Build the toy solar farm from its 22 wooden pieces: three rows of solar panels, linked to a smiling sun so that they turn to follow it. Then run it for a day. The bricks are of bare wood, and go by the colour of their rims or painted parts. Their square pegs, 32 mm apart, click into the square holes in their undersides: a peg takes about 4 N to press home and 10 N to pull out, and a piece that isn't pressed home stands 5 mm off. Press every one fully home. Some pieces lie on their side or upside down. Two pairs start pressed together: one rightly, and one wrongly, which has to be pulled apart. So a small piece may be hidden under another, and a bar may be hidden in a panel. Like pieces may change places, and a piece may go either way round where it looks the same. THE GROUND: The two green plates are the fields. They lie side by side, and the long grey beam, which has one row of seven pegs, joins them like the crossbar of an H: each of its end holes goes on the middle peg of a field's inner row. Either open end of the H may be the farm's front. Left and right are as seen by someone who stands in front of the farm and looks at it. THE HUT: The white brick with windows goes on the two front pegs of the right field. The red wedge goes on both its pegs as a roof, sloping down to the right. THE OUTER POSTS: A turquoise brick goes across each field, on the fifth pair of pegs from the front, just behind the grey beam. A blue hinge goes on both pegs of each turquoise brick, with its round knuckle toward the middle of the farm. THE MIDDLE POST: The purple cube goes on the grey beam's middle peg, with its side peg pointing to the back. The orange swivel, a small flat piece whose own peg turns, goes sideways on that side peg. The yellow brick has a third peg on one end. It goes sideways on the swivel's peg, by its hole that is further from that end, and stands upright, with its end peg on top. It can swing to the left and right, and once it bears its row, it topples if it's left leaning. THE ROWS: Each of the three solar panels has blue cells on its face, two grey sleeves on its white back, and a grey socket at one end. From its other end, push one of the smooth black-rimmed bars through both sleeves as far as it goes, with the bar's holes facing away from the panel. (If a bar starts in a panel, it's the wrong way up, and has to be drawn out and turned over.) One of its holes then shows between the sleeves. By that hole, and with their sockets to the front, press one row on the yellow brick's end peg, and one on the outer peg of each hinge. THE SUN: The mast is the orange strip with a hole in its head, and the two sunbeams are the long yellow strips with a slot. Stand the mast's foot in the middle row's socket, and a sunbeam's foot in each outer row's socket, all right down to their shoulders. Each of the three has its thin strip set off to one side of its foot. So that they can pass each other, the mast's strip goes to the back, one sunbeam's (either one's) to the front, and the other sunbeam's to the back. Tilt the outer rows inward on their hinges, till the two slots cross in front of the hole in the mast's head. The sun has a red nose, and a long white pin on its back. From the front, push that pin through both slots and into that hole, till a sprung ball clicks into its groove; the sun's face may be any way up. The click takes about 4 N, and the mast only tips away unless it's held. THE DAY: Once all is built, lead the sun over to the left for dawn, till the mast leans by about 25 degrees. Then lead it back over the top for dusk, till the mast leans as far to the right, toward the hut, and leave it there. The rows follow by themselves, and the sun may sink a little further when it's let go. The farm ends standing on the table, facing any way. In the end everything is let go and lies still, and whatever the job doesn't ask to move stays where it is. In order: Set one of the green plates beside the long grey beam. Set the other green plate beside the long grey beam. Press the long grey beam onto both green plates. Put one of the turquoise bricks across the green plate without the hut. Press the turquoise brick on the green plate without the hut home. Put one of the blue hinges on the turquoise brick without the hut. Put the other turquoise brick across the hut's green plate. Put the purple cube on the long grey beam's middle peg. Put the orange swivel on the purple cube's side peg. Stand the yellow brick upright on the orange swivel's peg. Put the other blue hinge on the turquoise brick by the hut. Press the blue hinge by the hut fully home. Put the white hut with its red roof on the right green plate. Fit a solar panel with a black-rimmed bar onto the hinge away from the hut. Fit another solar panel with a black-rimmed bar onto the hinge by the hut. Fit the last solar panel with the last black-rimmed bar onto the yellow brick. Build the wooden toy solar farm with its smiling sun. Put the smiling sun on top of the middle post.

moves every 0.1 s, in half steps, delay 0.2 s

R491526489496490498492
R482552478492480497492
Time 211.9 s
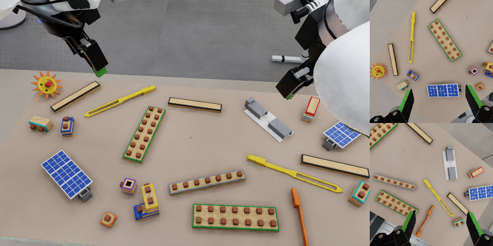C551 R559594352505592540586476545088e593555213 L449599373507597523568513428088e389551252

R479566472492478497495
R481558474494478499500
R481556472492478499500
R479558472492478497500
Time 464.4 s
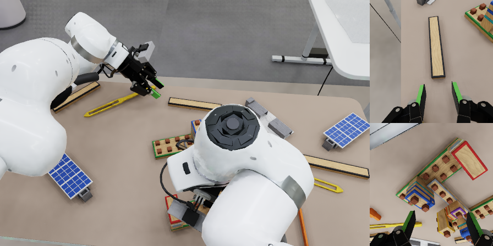C551 R515655330500597525413488547088e592551230 L480673428569571486480500402049e422591323

R546496517501536508500
R544498516501536508500
R542498516501536508500
R542500518499536508500
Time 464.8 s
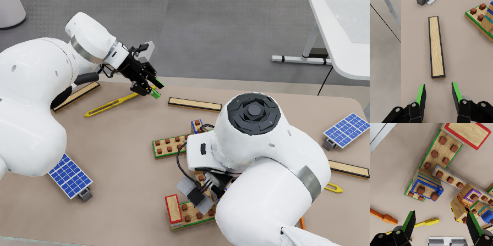C551 R525654334501597524430483570088e592552228 L480673428569571486480500402049e422591323

R544500518499536506500
R544500518499536506500
R544498518501538508500
R542498518501538508500
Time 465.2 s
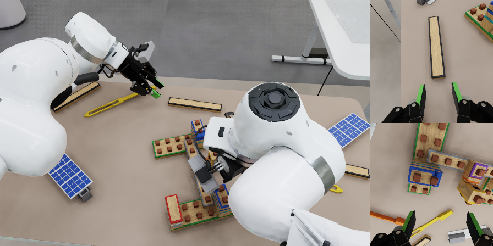C551 R534654339502597523454481586088e592552227 L480673428569571486480500402049e422591323

R542498516501536506500
R542500516501536506500
R544500518501536506500
R525498509500520504500
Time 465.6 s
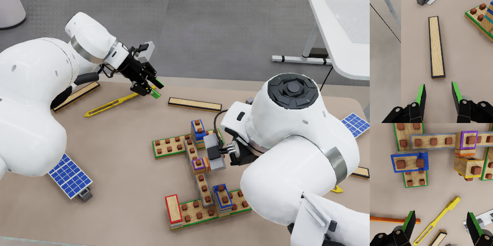C551 R543654343504597523481478596088e591552227 L480673428569571486480500402049e422591323

R519498506500518504500
R521498508501524506500
R529500511500522504500
R515500507500510502500
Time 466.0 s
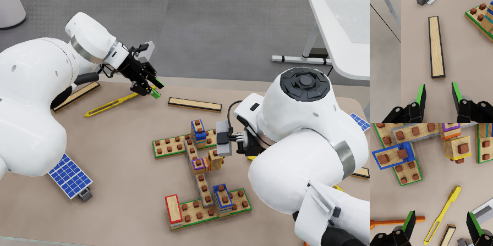C551 R549654346505597522501477597088e590552227 L480673428569571486480500402049e422591323

R506500503500508502500
R511500505500512502500
R515500507500512502500
R513500507500512502500
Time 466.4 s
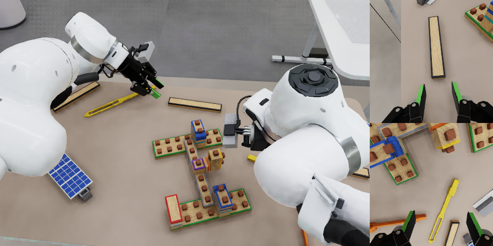C551 R553654348505597522512477597088e590552227 L480673428569571486480500402049e422591323

R511500505500512502500
R513500505500510502500
R508500503500506502500
hold
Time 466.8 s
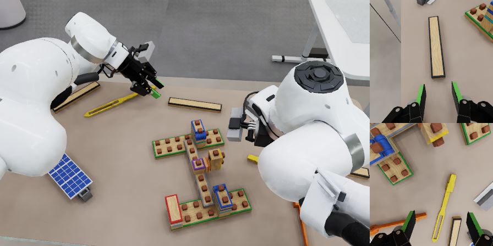C551 R556654349506597522521477595088e589552228 L480673428569571486480500402049e422591323

hold
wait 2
R517500508500518502500
R536500516501534506500
R547500523501538506500
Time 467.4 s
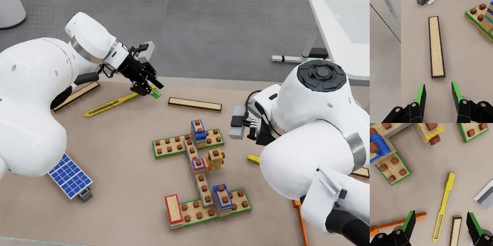C551 R557654350505597522525477594088e589552228 L480673428569571486480500402049e422591323

R542500522501536506500
R540500520500536504500
R542500522500538504500
R542500522500538504500
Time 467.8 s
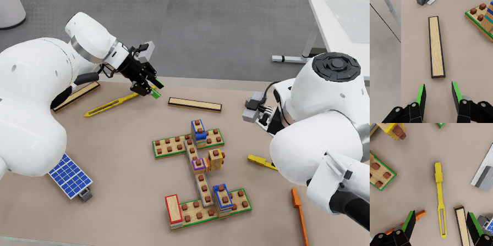C551 R566654354507597521551478583088e588551230 L480673428569571486480500402049e422591323

R542498522503536506500
R542498522502536504500
R542500522502538504500
R542502522500538504500
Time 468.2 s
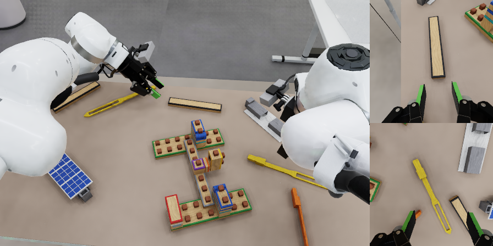C551 R575653358508598520574480565088e587551234 L480673428569571486480500402049e422591323

R544500522503536506500
R542498522502536504500
R542500520502538504500
R542500522502538504500
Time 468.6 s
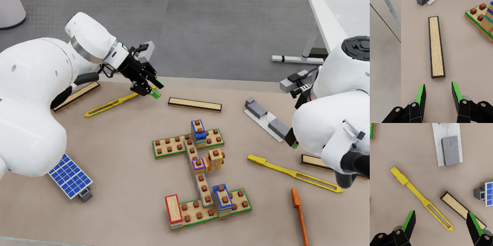C551 R584654363510598519590483541088e587551238 L480673428569571486480500402049e422591323

R542500522502536504500
R542500522502536504500
R542502522502538504500
R544502522502538504500
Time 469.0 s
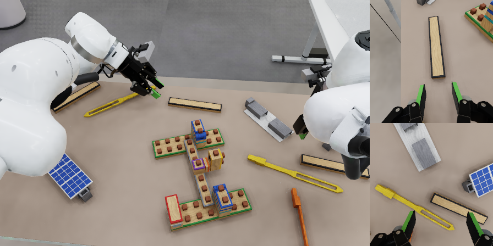C551 R593654367511598519598486513088e588551243 L480673428569571486480500402049e422591323

R542504522500536504500
R542506522502536504500
R544506522502538504500
R544506520502538502500
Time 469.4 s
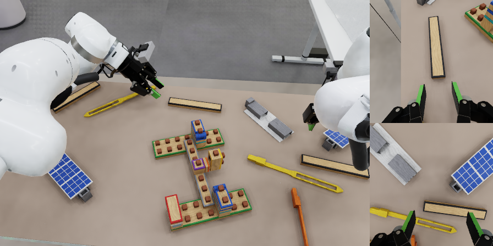C551 R602655371513598517598490484088e590551248 L480673428569571486480500402049e422591323

R542508522502536502500
R542510522502538502500
R542514520504538504500
R540518520504536504500
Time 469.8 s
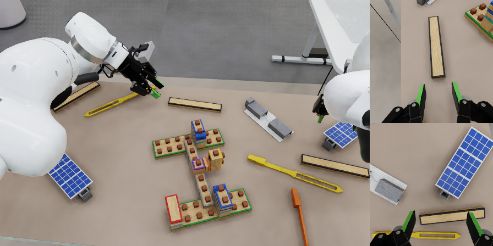C551 R611656376515598515590493457088e593552255 L480673428569571486480500402049e422591323

R538520520504536504500
R536524520502536502500
R532522519502532502500
R521516512502522500500
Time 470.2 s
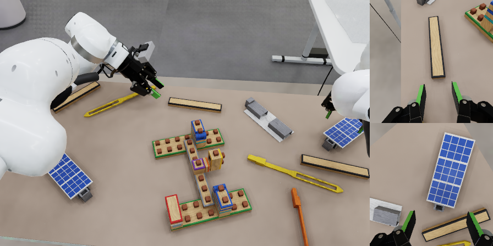C551 R619661379515598514574498433088e596553260 L480673428569571486480500402049e422591323

R515512509502514500500
R513512505502510500500
R513516507502508500500
R513514507502508500500
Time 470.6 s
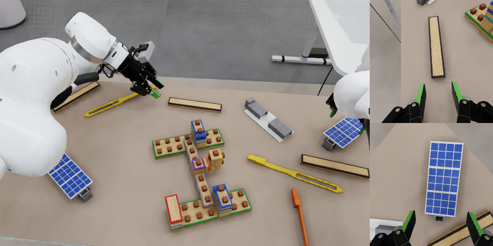C551 R623664382517598512563499422088e599555265 L480673428569571486480500402049e422591323

R509510505500506500500
R509510505500506500500
R511510505500506500500
R510510503500506500500
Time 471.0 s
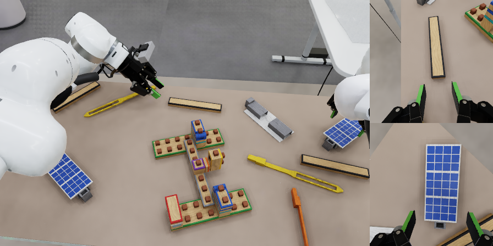C551 R625667383517598512559500419088e600556267 L480673428569571486480500402049e422591323

R506504503
hold
hold
hold
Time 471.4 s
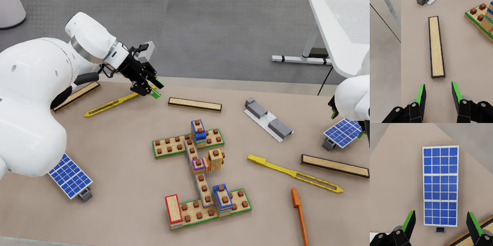C551 R626669383517598512556500417088e601556269 L480673428569571486480500402049e422591323

hold
R504526504500500498500 L520520496
R509552507 L539540490
R511558509 L541544492
R511538507 L528530497
R506516503 L512512501
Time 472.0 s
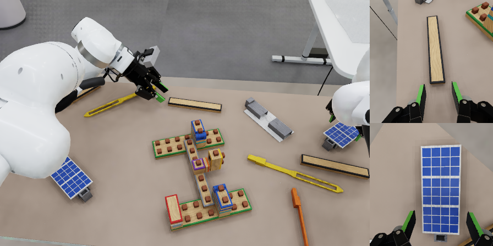C551 R627676384517598511556500417088e602558272 L485678426569571486480500402049e423593323

R502514502 L510510501
R502512502 L510510501
R502506502 L506506501
R500500500502500498492 L502502502500500498491
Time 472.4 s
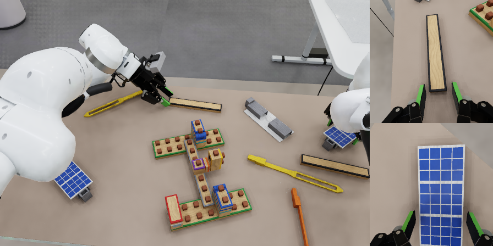C551 R628680385517598512556500417088e604559275 L488681426569571486480500402049e425594323

R500500500502500500492 L502502502500500498491
R502500498500500500460 L500502502500500500460
R502500498500500500460 L500502502500500500461
R502498498500500500460 L500500502500500500463
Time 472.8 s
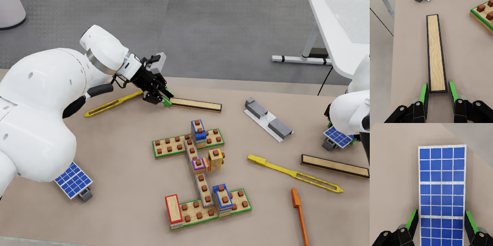C551 R628681385518598512556500417078e604560275 L489682426570570486480500402038e425595323

R500500500500500500460 L500502500500500500468
R500492500500500500460 L500494500500500500468
R500484500500500500460 L500486500500500500468
R500448498 L500450500
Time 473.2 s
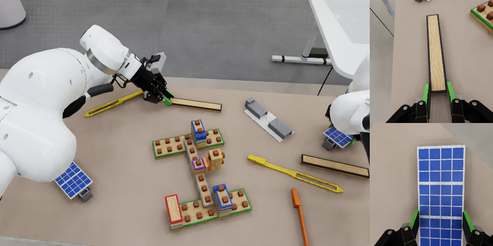C551 R629681385518598512556500417072e604559275 L489682426570570486480500402031e425594323

R500420498 L498418498
R498442498 L498440496
R498486498 L498486496
R500516502 L500516498
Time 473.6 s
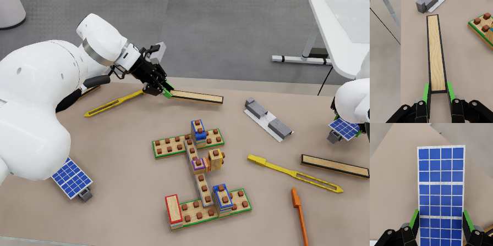C551 R629669385518598513556500417072e602557271 L489671426570570486480501402031e424591322

R502504504
R502496502 L500490500
L500496498
hold
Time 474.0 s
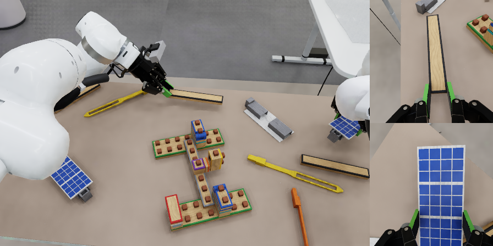C551 R629670385518598512556500417072e602557270 L489671426570570486480500402031e423591322

hold
hold
hold
hold
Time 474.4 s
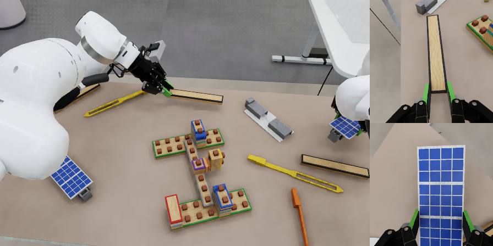C551 R629670385518598512556500417072e601557270 L489671426570570486480500402031e423590321

hold
R477496490501486508490 L486486479488500499490
R454490481500472518490 L473474456474500499490
R441484472500468524490 L462464448468500499490
R447484473500468522490 L465466451470500501490
R445490475500468522490 L471470449472502503490
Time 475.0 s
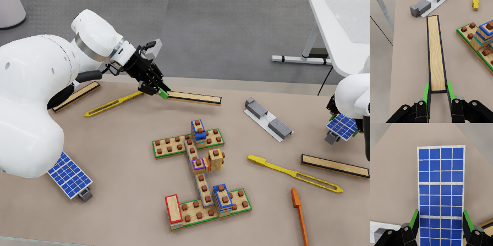C551 R623668383509599514567505425072e600556268 L485667420570568477480488403031e421588321

R443490476502470524490 L471468449472502503490
R445486473502470522490 L467466451472502505490
R447484473500468522490 L469468451472502505490
R447486475500468522490 L471468451473502507490
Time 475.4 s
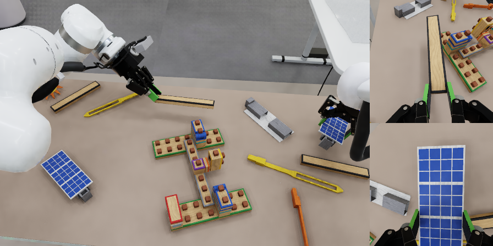C551 R611666378489598514581517443072e598554262 L478660409568563463480467408031e417585320

R447486477500470522490 L469468451473502507490
R447486475502470522490 L467468451475502507490
R445484475500468522490 L469468451475504509490
R447484475500470522490 L469468449475504511490
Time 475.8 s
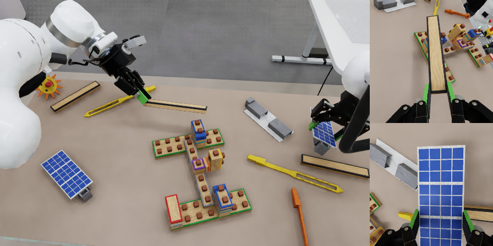C551 R600664373472596509588530463072e597553260 L471653398564557449481448417031e414582319

R447486477500470522490 L469468451475504511490
R446486479502470524490 L467468451477504512490
R447486477500470522490 L467468451477506514490
R448486479500468522490 L471466451477506514490
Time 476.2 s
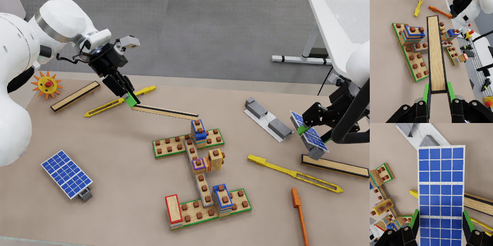C551 R588661367456590500589544485072e596553260 L464647387559551437484432429031e412579318

R448486479500468522490 L469468451477504514490
R448488479500470522490 L469470451478504516490
R450488479502470522490 L471468449480506518490
R448486479502470522490 L501478454487506513490
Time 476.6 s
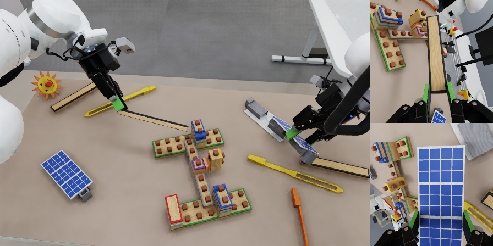C551 R577658362443582488582557505072e597554262 L457640376550546427490419442031e410577316

R448486479500470522490 L528490459493504509490
R448486479500470522490 L526500477
R448486479500470522490 L506502495
R448486479500470520490 L493500507
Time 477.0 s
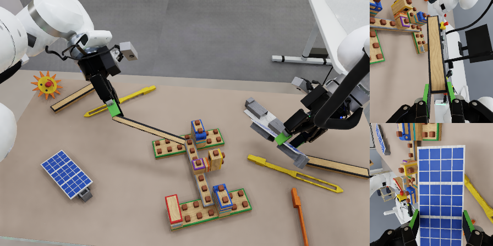C551 R566655357436572474568569523072e598555267 L459636367544543421495413450031e411574313

R448486479500468520490
R448486481500468522490 L504500500
R450488479500470522490
R450488479500470522490
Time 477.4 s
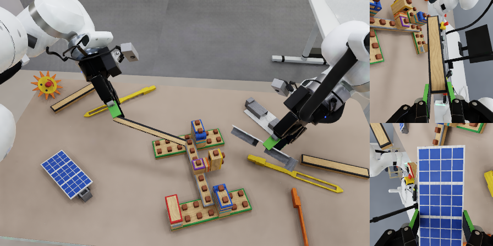C551 R554652351434562458549578538072e598558273 L458636367544543421496413450031e411573312

R448486479500470520490
R452486483500472520490
R462490486500476516490
R473492487499482512490
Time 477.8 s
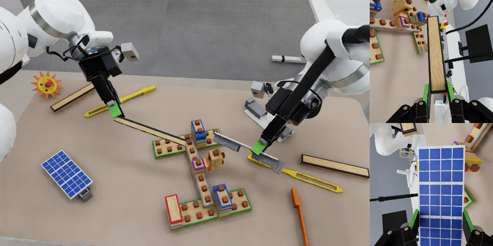C551 R543650346436552443527584547072e598561279 L458636367544543421496413450031e411573312

R483496496501490506490
R485496495501494506490
R485496493501492506490
R481496492501492506490
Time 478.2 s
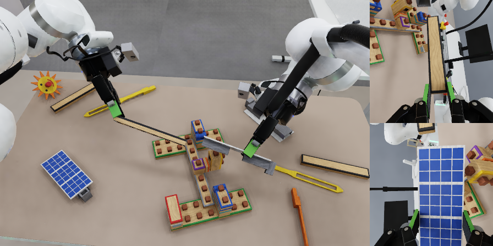C551 R538648344440547436515586549072e597563283 L458636367544543421496413450031e411573313

R483498496501492506490
R489498495501494506490
R490498497501494506490
R485498495500494504490
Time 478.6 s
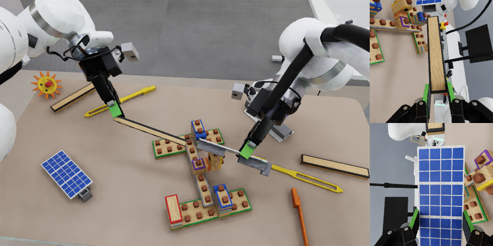C551 R535647342442545432508586550072e597564285 L458636367544543421496413450031e411573313

R488498497500494502490
R496500500
hold
hold
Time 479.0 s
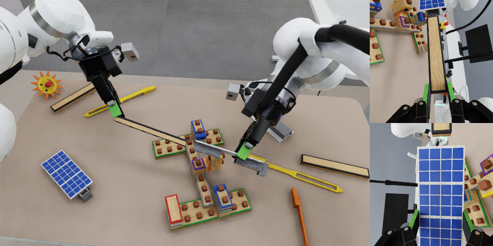C551 R532647342443544430505586550072e596565286 L458636367544543421496413450031e411573313

hold
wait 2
L507504493500496496490
L517506486499492494490
L513506487502494496490
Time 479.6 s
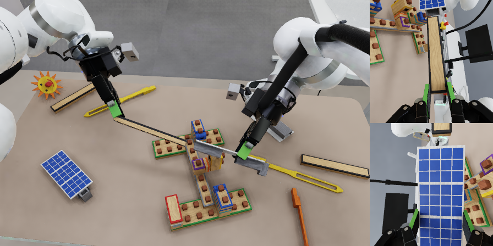C551 R533647342443544430504586550072e596565286 L459636367544543421496413450031e411573312

L513502489
L514500495
L512504495
L508502497
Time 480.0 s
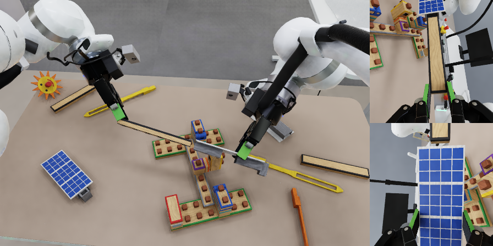C551 R533647342443544430504586550072e596565286 L461637365547542423495414450031e410571310

L506500497
L510500497
L512502495
L514502495
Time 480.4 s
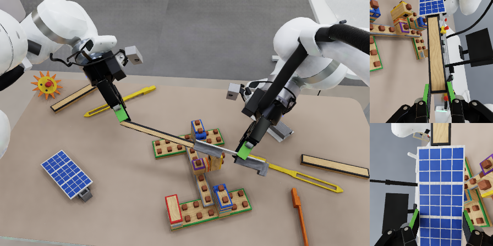C551 R533647342443544430504586550072e596565286 L463637365547542423495414450031e411571310

L514502495
L510500497
L504500498
hold
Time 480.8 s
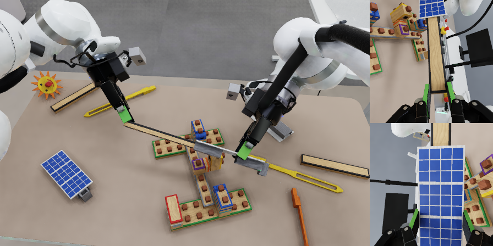C551 R533647342443543430504586550072e596565286 L465637364547542423495414450031e411571309

hold
hold
hold
hold
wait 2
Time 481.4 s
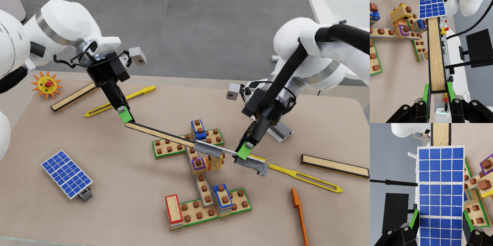C551 R533647342443543430504586550072e596565286 L465637364547542423495414450031e412571309

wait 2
L523502494
L547506485
L564508479
L560508482
L555506484
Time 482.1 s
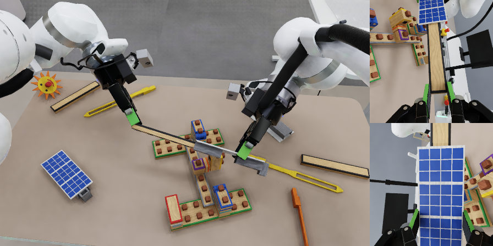C551 R533647342443543430504586550072e596565286 L472638362547543423495414450031e413571308

L557506484
L549506485
L537504490
L522502496
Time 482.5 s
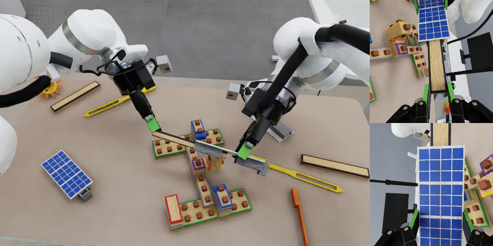C551 R533647342443543430504586550072e596565286 L484640358547543423495414449031e416570307

L520502496
L535506490
L547508487
L537506490
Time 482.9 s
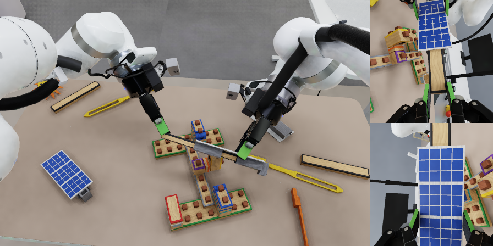C551 R533647342443544430504586550072e596565286 L489640356547543423495414449031e418571306

L527504493
L524502496
L530502495
L526502495
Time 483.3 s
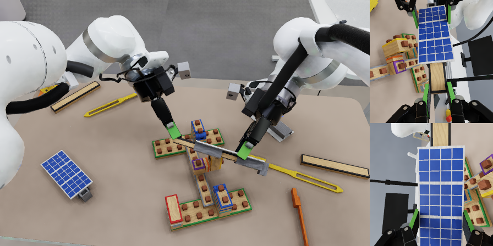C551 R533647342443544430504586550072e596565286 L496641354547543423495414449031e420571305

L514502499
L512502499
L516502498
L516502498
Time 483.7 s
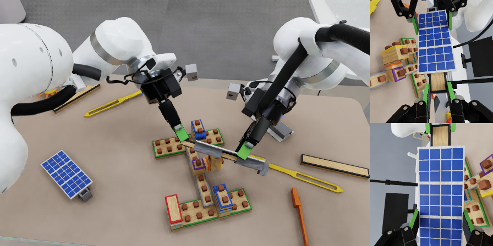C551 R533647342443544430504586550072e596565286 L501642353547543423495414449031e421572305

L514502499
L512500499
L508500499
L508500499
